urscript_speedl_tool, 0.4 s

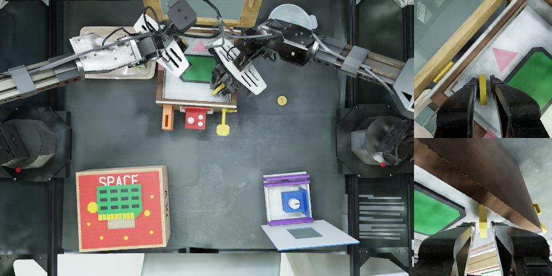R 37 762 139, -40 85 -35, 65 -1 -76, 16. L -51 759 254, 40 84 36, 66 1 -75, 13. Camera 886, 2 100 3, 100 -2 0

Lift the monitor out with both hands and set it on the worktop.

speedl(in_tool([-0.002, 0.002, 0.001, 0.00, 0.00, -0.02]), a=5) # right
rq_move(255) # right
speedl(in_tool([0.000, -0.002, 0.001, 0.01, 0.00, -0.01]), a=5) # left
rq_move(255) # left
